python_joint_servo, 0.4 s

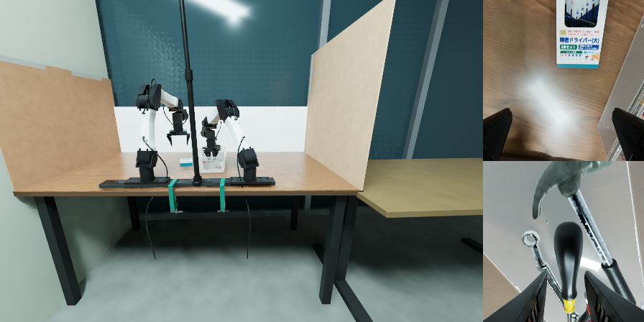R joints 34 130 102 -64 0 52, 357 -17 41, -2 -1 -100, -32 -95 2, 35. L joints -14 102 86 -72 -1 -26, 330 180 151, 6 1 -100, 24 -97 0, 91. Camera -893 -193 369, 97 -2 -26, -2 -100 0
right.servo_j([0.591, 2.260, 1.772, -1.113, -0.003, 0.902])
right.gripper.move(0.035)
left.servo_j([-0.241, 1.779, 1.502, -1.249, -0.023, -0.459])
left.gripper.move(0.091)

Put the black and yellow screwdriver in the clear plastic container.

right.servo_j([0.590, 2.198, 1.935, -1.299, -0.006, 0.901])
right.gripper.move(0.036)
left.gripper.move(0.092)
